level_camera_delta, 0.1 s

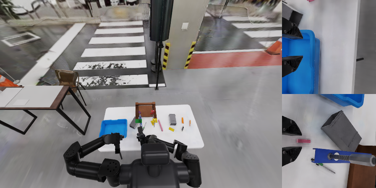R -54 1305 511, -16 78 61, 97 2 23, 24. L -256 1218 445, -4 92 38, -100 0 -10, 36. Camera 1376, -2 76 65, 100 3 0

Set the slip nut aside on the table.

R500504505499503499501 L500500500500500500501
